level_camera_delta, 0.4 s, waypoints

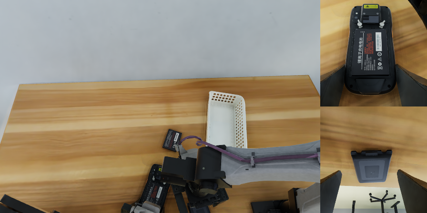R 140 693 99, 4 100 -2, 96 -3 27, 84. L 3 707 101, 32 30 90, 94 -1 -33, 72. Camera 725, 4 85 53, 100 -4 0

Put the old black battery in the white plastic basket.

R494472505500500501501 L494504501500499501459
